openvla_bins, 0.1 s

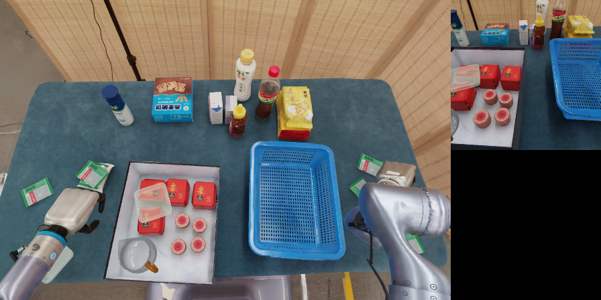R 495 117 796, 12 50 86, 45 -80 40, 53, tips -20 85 121, -36 131 136, -34 80 85, -48 80 71, -62 79 58. L -325 172 672, 12 43 89, 16 -90 41, 19, tips -8 93 113, 8 115 139, 19 78 94, 34 77 79, 51 79 68. Camera 831, 2 -42 -91

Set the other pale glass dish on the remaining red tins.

128 128 128 128 128 128 144 128 128 128 128 128 128 128 128 128 128 128 128 128 128 128 120 132 127 129 124 119 61 128 128 128 128 128 128 128 128 128 128 128 128 128 128 128
